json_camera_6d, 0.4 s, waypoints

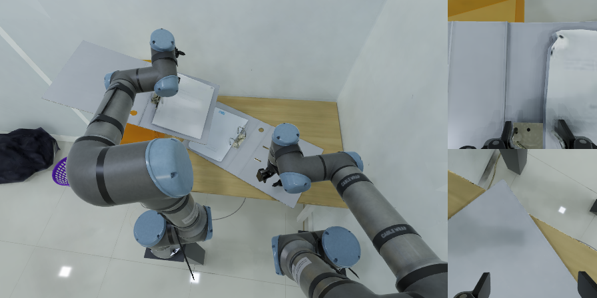R 203 113 930, 7 50 86, -93 35 -12, 88. L -267 -276 1000, -25 19 95, 95 25 20, 51. Camera 1004, -7 -51 -86
{"right": {"position": [0.203, 0.113, 0.930], "rotation": [0.363, 0.791, -0.493, -0.929, 0.349, -0.124], "gripper": 0.088}, "left": {"position": [-0.267, -0.276, 1.000], "rotation": [0.195, -0.951, 0.240, 0.947, 0.247, 0.205], "gripper": 0.051}}

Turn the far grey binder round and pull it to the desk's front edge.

{"right": {"position": [0.186, 0.052, 0.947], "rotation": [0.730, 0.559, -0.394, -0.680, 0.656, -0.329], "gripper": 0.087}, "left": {"position": [-0.266, -0.276, 1.000], "rotation": [0.195, -0.951, 0.239, 0.947, 0.246, 0.204], "gripper": 0.011}}
